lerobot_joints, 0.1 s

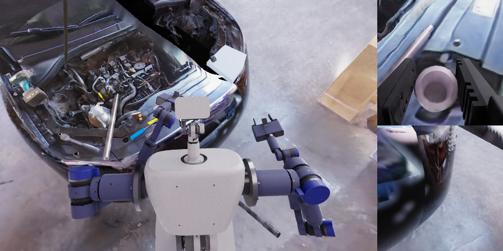R joints -82 65 113 -142 26 38 -8, 444 -421 45, 94 2 -34, 13 -95 29, 82. L joints 15 114 -55 -96 14 84 -9, 556 68 122, 71 -32 -63, -44 -90 -4, 24. Camera -157 14 1156, 46 0 -89, -3 -100 -2
{"right_j1.pos": -81.8, "right_j2.pos": 64.9, "right_j3.pos": 112.8, "right_j4.pos": -142.1, "right_j5.pos": 25.7, "right_j6.pos": 37.8, "right_j7.pos": -8.4, "right_grip.pos": 100, "left_j1.pos": 14.8, "left_j2.pos": 114.2, "left_j3.pos": -54.8, "left_j4.pos": -96.0, "left_j5.pos": 13.8, "left_j6.pos": 83.7, "left_j7.pos": -9.4, "left_grip.pos": 30}

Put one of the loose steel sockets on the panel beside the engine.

{"right_j1.pos": -81.8, "right_j2.pos": 64.9, "right_j3.pos": 112.8, "right_j4.pos": -142.1, "right_j5.pos": 25.7, "right_j6.pos": 37.8, "right_j7.pos": -8.4, "right_grip.pos": 100, "left_j1.pos": 9.0, "left_j2.pos": 116.5, "left_j3.pos": -55.4, "left_j4.pos": -84.0, "left_j5.pos": 10.9, "left_j6.pos": 77.4, "left_j7.pos": -10.5, "left_grip.pos": 14}
